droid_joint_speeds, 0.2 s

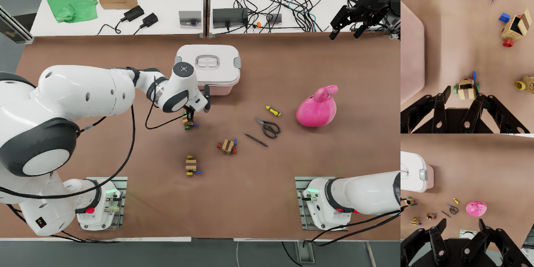R joints 8 -3 -2 -99 2 89 0, 511 -461 428, -13 2 -99, 10 -99 -3, 84. L joints -52 22 3 -121 -3 144 42, 387 93 83, 1 -2 -100, -100 -1 -1, 60. Camera -8 36 932, 32 1 -95, -1 -100 -1

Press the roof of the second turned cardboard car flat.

[0.00, 0.00, 0.00, 0.00, 0.00, 0.00, 0.00, 0.00, 0.00, -0.01, 0.01, -0.01, 0.00, 0.01, -0.01, 0.76]
